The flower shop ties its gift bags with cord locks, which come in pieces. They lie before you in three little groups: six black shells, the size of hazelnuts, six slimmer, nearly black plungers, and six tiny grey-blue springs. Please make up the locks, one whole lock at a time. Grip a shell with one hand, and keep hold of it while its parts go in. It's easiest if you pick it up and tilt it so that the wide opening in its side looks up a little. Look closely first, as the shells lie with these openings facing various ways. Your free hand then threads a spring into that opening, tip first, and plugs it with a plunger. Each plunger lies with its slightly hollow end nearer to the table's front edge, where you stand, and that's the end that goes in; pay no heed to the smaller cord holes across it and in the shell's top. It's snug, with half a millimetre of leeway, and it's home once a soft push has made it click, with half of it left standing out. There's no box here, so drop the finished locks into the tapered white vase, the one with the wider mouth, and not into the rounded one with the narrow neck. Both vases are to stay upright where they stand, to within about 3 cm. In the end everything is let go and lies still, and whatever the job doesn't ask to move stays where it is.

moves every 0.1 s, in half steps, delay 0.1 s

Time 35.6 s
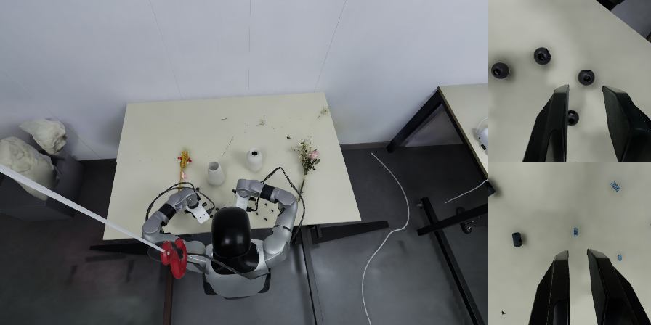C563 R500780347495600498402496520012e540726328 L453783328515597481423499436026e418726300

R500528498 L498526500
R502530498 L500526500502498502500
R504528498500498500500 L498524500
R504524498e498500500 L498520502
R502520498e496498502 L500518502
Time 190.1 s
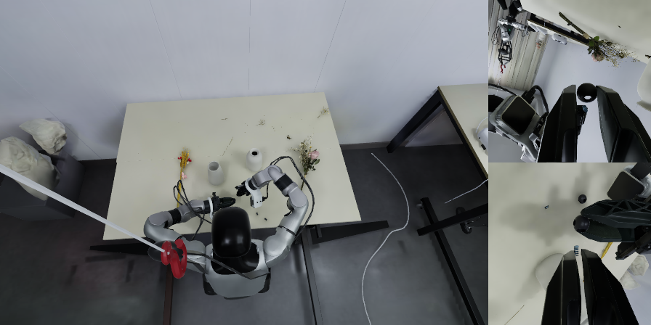C563 R494756345442580485430442459003e549715325 L492763339593524528465536587015e420723304

R492490499 L508482503506502495490
R494488499 L508484503505502494490
R494486501 L510482503505502494490
R494486501 L508484503504500496490
R494486501 L506490503
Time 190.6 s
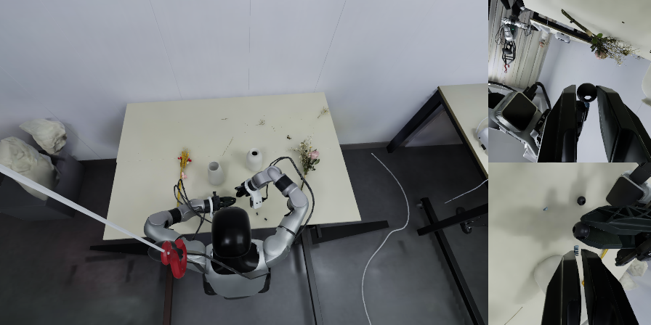C563 R493756345442580485430442459003e549716325 L492761340593522528466534588015e420723304

R494488499 L506494499
R494490501 L504498498
R498494502
hold
hold
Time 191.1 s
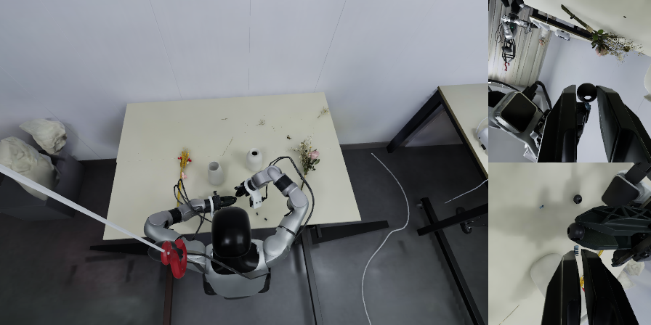C563 R493755345441579485431441458003e549715325 L493761340594522528466534588015e420723304

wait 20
R498504500
R498508500
R496510498
R498510496
R498508496
R499506494
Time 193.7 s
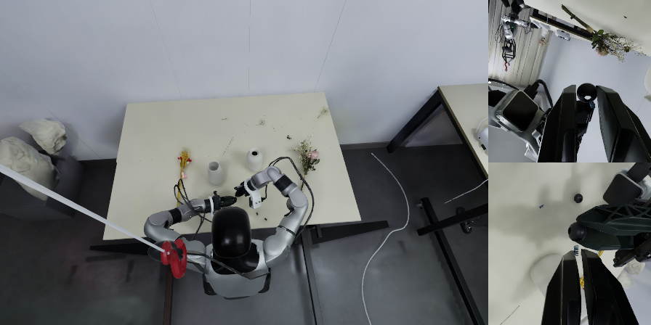C563 R492756345441579486431441459003e549716325 L493761340594522528466534588015e420723304

R501506494
R501508494
R502506496
hold
hold
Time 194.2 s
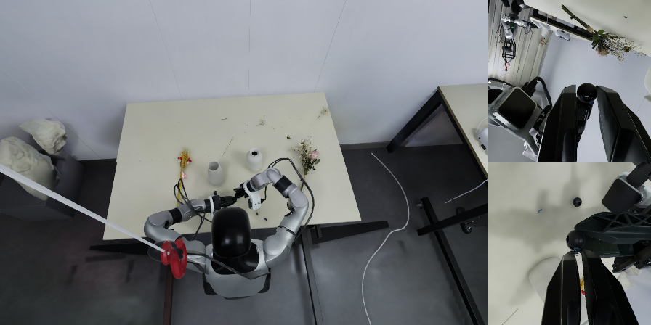C563 R492757344441579485431441458003e549717325 L493761340594522528466534588015e420723304

hold
hold
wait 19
R500500500502500500514
R500500500502500500507
hold
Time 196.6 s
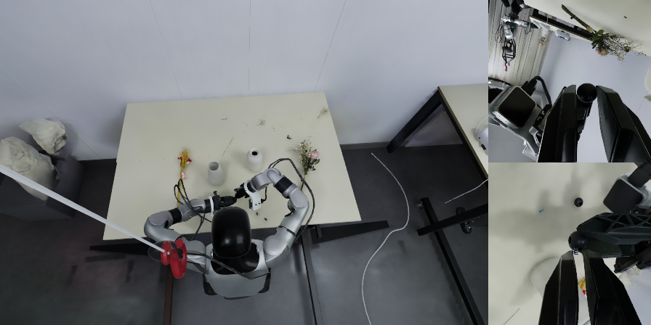C563 R492757344440579486431441458011e550717324 L493761340594522528466534588015e420723304

hold
hold
hold
hold
R502494504
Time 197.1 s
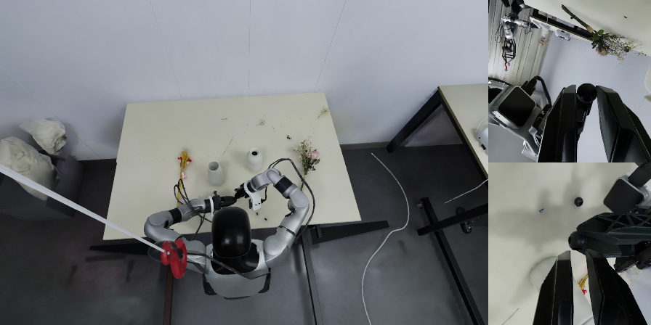C563 R492757344441579486431441458009e549717324 L493761340594522528466534588015e420723304

R503490506
R514488505499496494506
R520488502499492488506
R539506487498482472500
R557524473497474460500
R574542460498470452500
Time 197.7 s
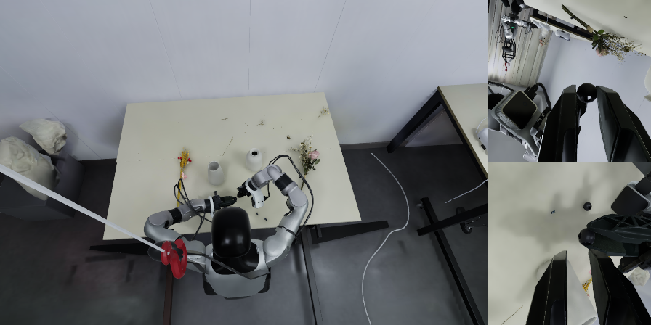C563 R498757343454587483427452451014e548714325 L493761340594522528466534588015e420723304

R582552455498470450500
R587558451500470448500
R587562451500468448500
R584564453500468448500
R580564455500470450500
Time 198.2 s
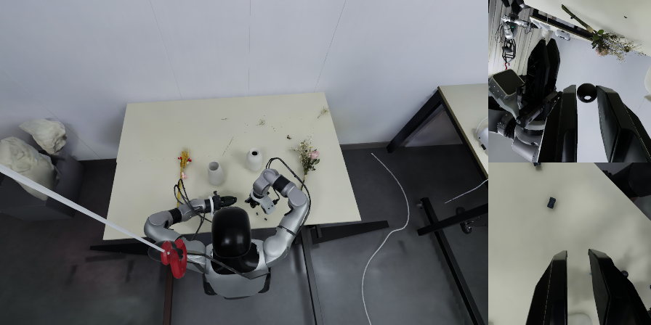C563 R514768334492597477427478435014e548713325 L493761340594522528466534588015e420723304

R567560464500474454500
R553554468499476460500e479502510
R536548481500484472500e479506510
R527542488500490480500
R515528493499496490500
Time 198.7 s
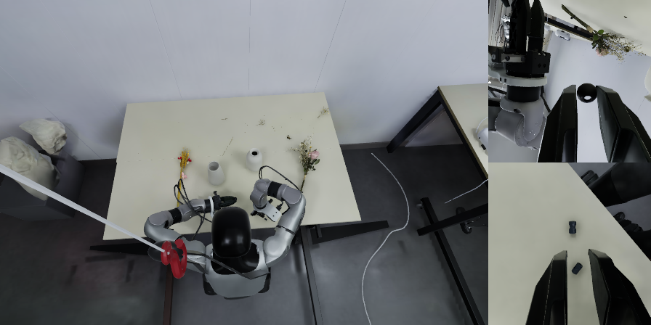C563 R523778329519596479435496424014e546714326 L493761340594522528466534588015e420723304

R510514497499498494500
R508504499
R508504497
R506504497
R506504499
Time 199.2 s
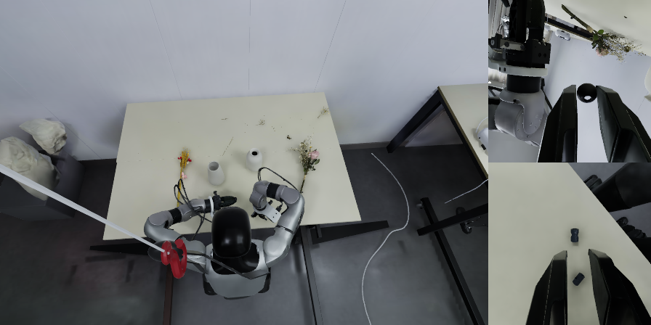C563 R524780328521595479436497424014e545715327 L493761340594522528466534588015e420723304

R506502499
hold
hold
hold
hold
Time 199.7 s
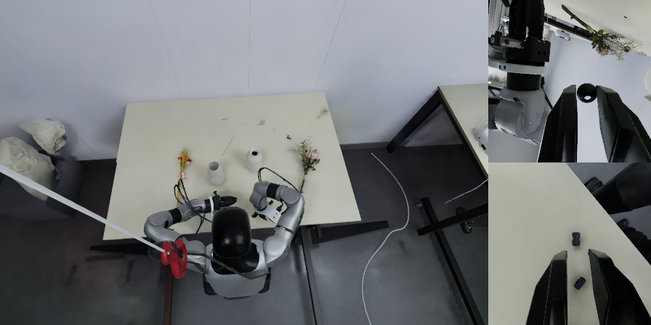C563 R524780328522595478436497423014e545716327 L493761340594522528466534588015e420723304

hold
R500506500
R498510500
R498518500
R496522504
R498524504
R497522506
